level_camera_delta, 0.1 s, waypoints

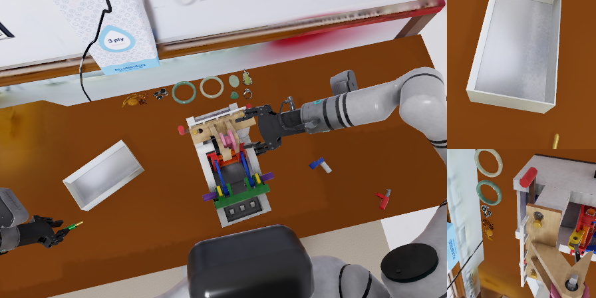R 50 685 215, -76 65 2, 31 38 -87, 52. L -417 909 29, 36 92 16, 70 -15 -70, 25. Camera 975, 0 97 25, 100 0 0

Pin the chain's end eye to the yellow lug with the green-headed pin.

R499500500500500500499 L462520484508530512501
